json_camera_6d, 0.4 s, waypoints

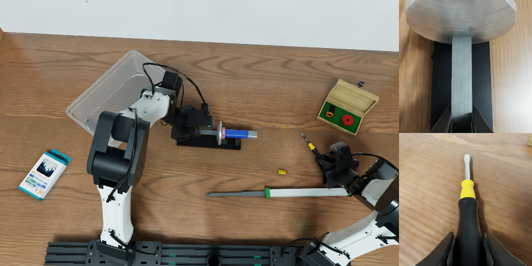R 394 85 976, -38 -46 81, 90 -39 20, 24. L -7 -2 967, 56 38 74, -7 91 -41, 14. Camera 933, 2 -41 -91
{"right": {"position": [0.394, 0.085, 0.976], "rotation": [-0.225, -0.799, -0.557, 0.898, -0.392, 0.200], "gripper": 0.024}, "left": {"position": [-0.007, -0.002, 0.967], "rotation": [0.827, -0.177, -0.534, -0.071, 0.908, -0.412], "gripper": 0.014}}

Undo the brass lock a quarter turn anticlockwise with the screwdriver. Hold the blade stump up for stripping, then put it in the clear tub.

{"right": {"position": [0.404, 0.063, 0.947], "rotation": [-0.267, -0.767, -0.583, 0.897, -0.419, 0.140], "gripper": 0.011}, "left": {"position": [-0.010, -0.030, 0.921], "rotation": [0.832, -0.159, -0.531, -0.064, 0.924, -0.377], "gripper": 0.000}}
